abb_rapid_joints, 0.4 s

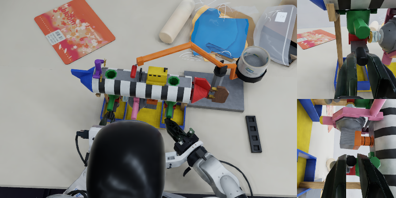R joints -1 -39 15 -22 -56 -14 -5, 276 -70 112, 77 64 0, 0 0 100, 12. L joints -2 31 -30 -33 -17 5 34, 293 87 112, 99 -12 2, -12 -99 0, 12. Camera -101 -28 893, 50 1 -87, 3 -100 0
T_ROB_R: MoveAbsJ [-1.3,-39.0,15.0,-22.2,-56.4,-14.1,-5.0], vmax, fine, tool0;
T_ROB_R: g_MoveTo 11.9;
T_ROB_L: MoveAbsJ [-2.4,31.2,-29.8,-32.8,-17.3,5.4,33.9], vmax, fine, tool0;
T_ROB_L: g_MoveTo 12.1;

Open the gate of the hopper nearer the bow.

T_ROB_R: MoveAbsJ [0.8,-39.2,14.8,-24.3,-57.5,-13.5,-5.2], vmax, fine, tool0;
T_ROB_R: g_MoveTo 8.4;
T_ROB_L: MoveAbsJ [-0.6,31.8,-30.3,-34.4,-16.6,4.9,34.4], vmax, fine, tool0;
T_ROB_L: g_MoveTo 8.6;
